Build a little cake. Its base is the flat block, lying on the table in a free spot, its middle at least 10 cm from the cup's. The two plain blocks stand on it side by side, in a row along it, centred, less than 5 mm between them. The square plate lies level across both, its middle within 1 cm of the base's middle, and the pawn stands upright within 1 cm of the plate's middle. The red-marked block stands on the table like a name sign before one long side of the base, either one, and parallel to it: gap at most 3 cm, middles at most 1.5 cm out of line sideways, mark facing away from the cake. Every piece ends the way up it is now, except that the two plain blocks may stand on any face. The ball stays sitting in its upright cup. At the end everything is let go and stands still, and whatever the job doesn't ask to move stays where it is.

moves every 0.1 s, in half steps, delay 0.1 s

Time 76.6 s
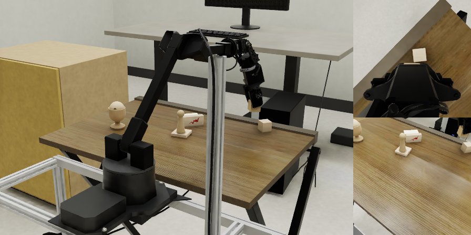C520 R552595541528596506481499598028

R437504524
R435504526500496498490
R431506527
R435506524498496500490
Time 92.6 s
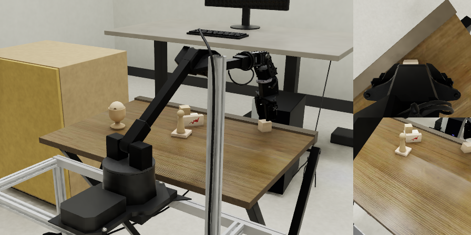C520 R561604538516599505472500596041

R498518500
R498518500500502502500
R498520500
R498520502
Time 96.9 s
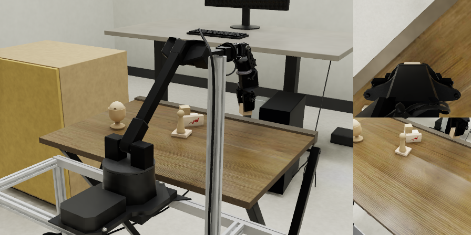C520 R547599544515599504475499597027

R433496536498500498490
R438496534
R433498536
R431498537500500500490
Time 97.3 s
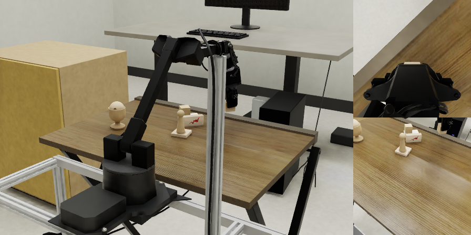C520 R536598551515599506476498597027

R436496534
R434502534
R433502536
R438508530496498497490
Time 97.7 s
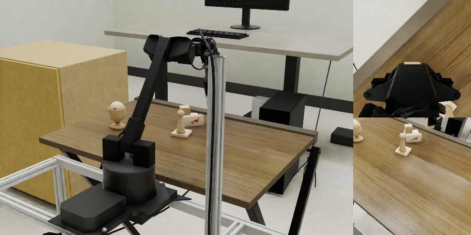C520 R524597556515599506477498597027

R449512526
R458514521
R474512512
R485512508
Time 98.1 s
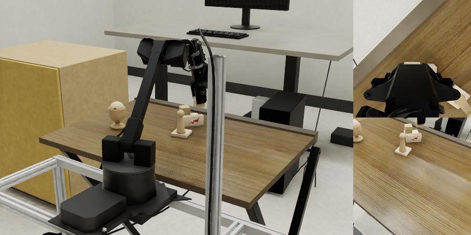C520 R516599560515599505476499597027

R491514507
R491520505
R491522503
R489520502
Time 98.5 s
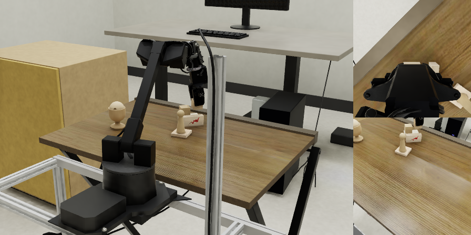C520 R515601561515599504477499597027

R490520500
R490520500
R490520500
R489516502
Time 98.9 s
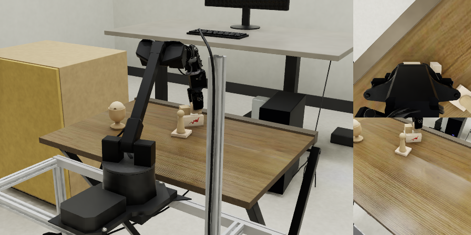C520 R514604561515599504477499597027

R494510501
R493506503
R493506503
R493506503
R494506501
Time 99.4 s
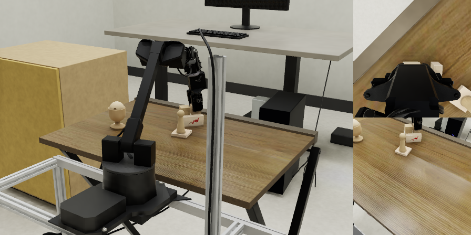C520 R514605561515599504477500597027

R494504501
R496502501
hold
hold
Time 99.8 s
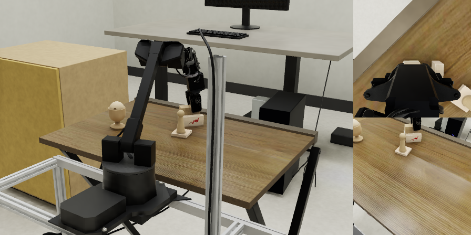C520 R513605561516599504476500597027

hold
hold
R502500500502500500515
R500500500502500500515
R500500500500500500510
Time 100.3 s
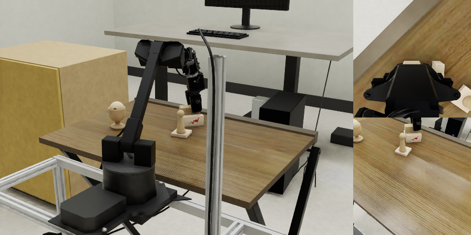C520 R513606561516599504476500597035

hold
hold
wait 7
R498456498500502498512
R501414496501504496512
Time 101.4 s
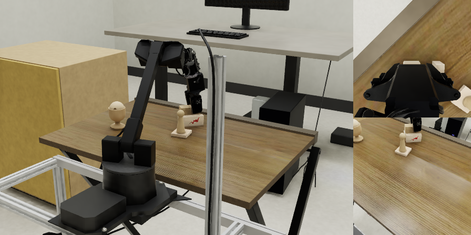C520 R513606561516599503477501597043

R495418493504510488507
R491432490507514483500
R479446478505514483500
R475454469505516483500
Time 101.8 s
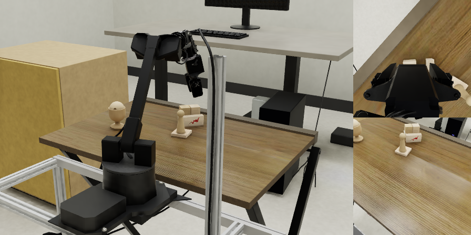C520 R513592559525597504486500599052

R470458459503516480500
R465462452504516478500
R461470445502518478500
R457474442500518478500
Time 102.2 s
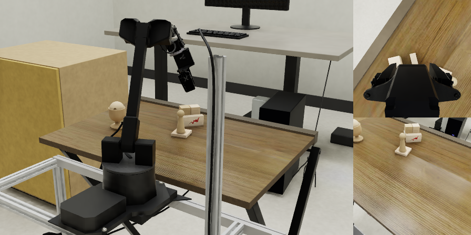C520 R508585549540592498502501600052

R470484463500508486500
R471494467500506488500
R473500455499514484500
R473512457496512485500
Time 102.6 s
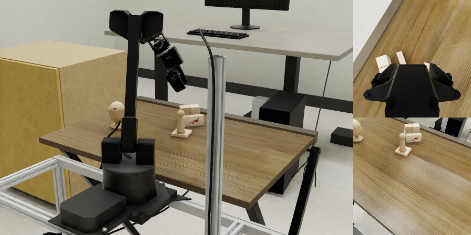C520 R503583541551586495512498599052

R473516465496512487500
R481528470494512487500
R486538475494510485500
R491550482493514483500
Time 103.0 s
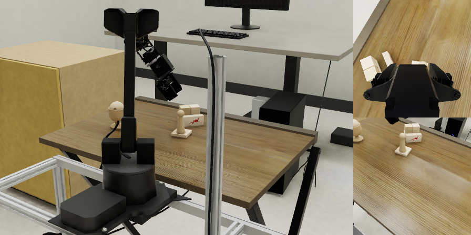C520 R499587534559580489523497597052

R494554487491516482500
R496548489490510488500
R497542495491506492500
R498534500495506493500
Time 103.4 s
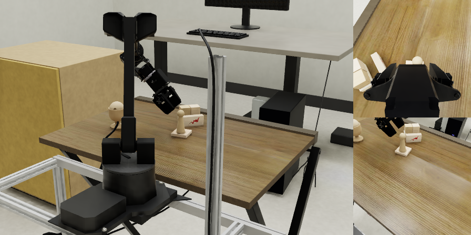C520 R498595532565574480532498595052

R498532500495504493500
R498524498497504493500
R498520500497502495500
R500516500496502497500
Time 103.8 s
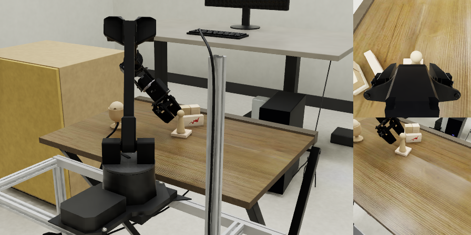C520 R498601532567570476535498594052

R500516500497504495500
R500516500
R500516502499502496500
R500510502
